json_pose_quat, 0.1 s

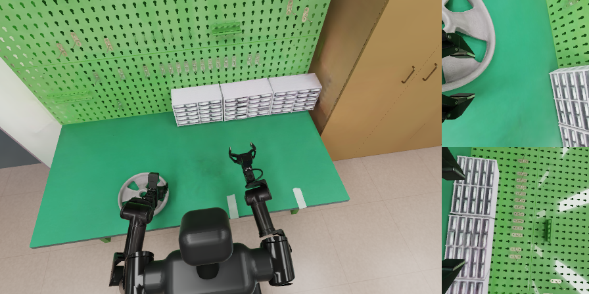R 651 -203 261, 98 11 14, 10 -99 8, 107. L 521 256 122, 76 -10 -64, -19 -98 -8, 56. Camera -128 -49 1390, 56 -4 -83, -11 -99 -3
{"right": {"position": [0.651, -0.203, 0.261], "rotation": [0.012, -0.651, -0.061, -0.756], "gripper": 0.107}, "left": {"position": [0.521, 0.256, 0.122], "rotation": [0.004, 0.901, -0.105, 0.421], "gripper": 0.056}}

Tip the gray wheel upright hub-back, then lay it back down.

{"left": {"position": [0.504, 0.254, 0.106], "rotation": [0.004, 0.923, -0.136, 0.359], "gripper": 0.050}}
